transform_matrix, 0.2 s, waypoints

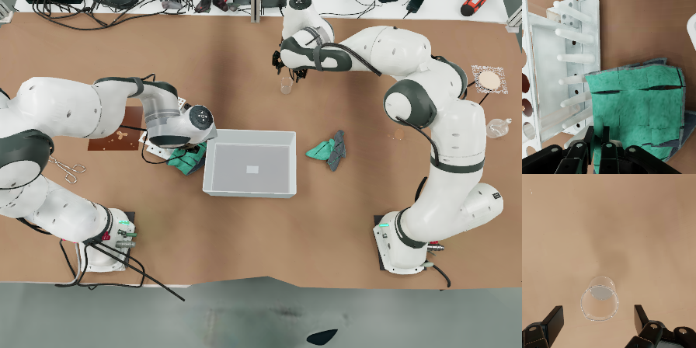R 602 -125 92, 0 -1 -100, -44 -90 1, 78. L 296 286 82, 16 38 -91, -39 -82 -41, 9. Camera -180 -6 1162, 32 -1 -95, 1 -100 2
right matrix: 0.897 -0.442 0.000 0.602 -0.442 -0.897 -0.007 -0.125 0.003 0.006 -1.000 0.092; gripper: 0.078
left matrix: 0.908 -0.387 0.161 0.296 -0.419 -0.825 0.380 0.286 -0.014 -0.412 -0.911 0.082; gripper: 0.009

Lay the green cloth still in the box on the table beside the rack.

right matrix: 0.897 -0.442 0.001 0.602 -0.442 -0.897 -0.008 -0.125 0.004 0.007 -1.000 0.092
left matrix: 0.905 -0.377 0.198 0.309 -0.426 -0.795 0.432 0.291 -0.006 -0.476 -0.880 0.072; gripper: 0.000
